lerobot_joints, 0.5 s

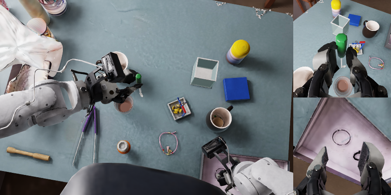R joints 8 -14 -44 -131 -20 22 53, 219 -262 68, 6 8 -99, 66 -75 -1, 57. L joints 27 -27 -6 -116 26 -4 -3, 416 62 250, 47 -81 -36, -86 -52 3, 14. Camera 189 -6 1039, 23 4 -97, 17 -99 0
{"right_j1.pos": 8.2, "right_j2.pos": -14.5, "right_j3.pos": -43.8, "right_j4.pos": -131.3, "right_j5.pos": -19.9, "right_j6.pos": 21.6, "right_j7.pos": 52.6, "right_grip.pos": 47, "left_j1.pos": 26.8, "left_j2.pos": -27.1, "left_j3.pos": -5.7, "left_j4.pos": -115.7, "left_j5.pos": 25.7, "left_j6.pos": -4.0, "left_j7.pos": -3.5, "left_grip.pos": 12}

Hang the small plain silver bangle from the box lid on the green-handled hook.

{"right_j1.pos": 3.8, "right_j2.pos": -18.6, "right_j3.pos": -40.3, "right_j4.pos": -130.1, "right_j5.pos": -18.4, "right_j6.pos": 26.6, "right_j7.pos": 57.0, "right_grip.pos": 48, "left_j1.pos": 26.9, "left_j2.pos": -27.2, "left_j3.pos": -5.6, "left_j4.pos": -115.7, "left_j5.pos": 25.8, "left_j6.pos": -3.9, "left_j7.pos": -3.5, "left_grip.pos": 0}
